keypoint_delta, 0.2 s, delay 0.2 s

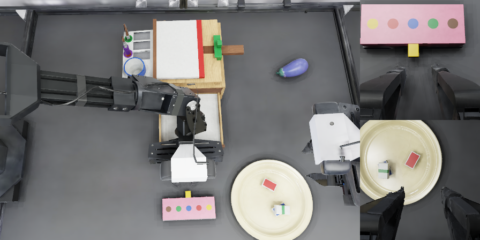R 220 506 82, -36 93 0, 1 1 100, 38. L 4 645 63, 0 79 -61, -100 -3 -4, 27. Camera 679, -1 95 30, 100 1 0

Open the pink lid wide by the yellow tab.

R502506499505503505504502496 L502491501504500500504497499
